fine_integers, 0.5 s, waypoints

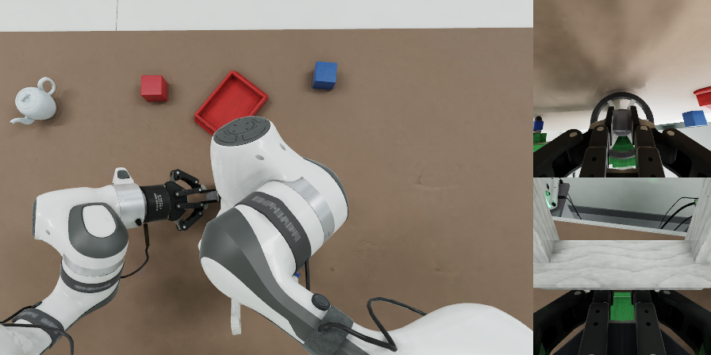R 339 7 199, -64 -7 -76, -12 99 1, 20. L 509 131 44, 14 -76 -64, 99 11 8, 21. Camera 454 0 873, 12 0 -99, -1 -100 0
33875,697,19949,1553,-24309,426,2041,50899,13137,4392,15992,17273,-6664,2094

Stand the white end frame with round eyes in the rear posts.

34015,561,19893,1418,-24417,492,8,50828,13073,4284,16013,17216,-6710,35
